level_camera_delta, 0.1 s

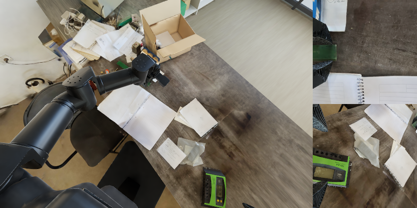R 321 641 -238, -34 76 55, 93 36 8, 89. L -62 790 411, -12 99 8, -63 -1 -77, 33. Camera 813, 0 95 31, 100 0 0

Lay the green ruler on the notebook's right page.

R500500500500500500499 L498478497501501499491
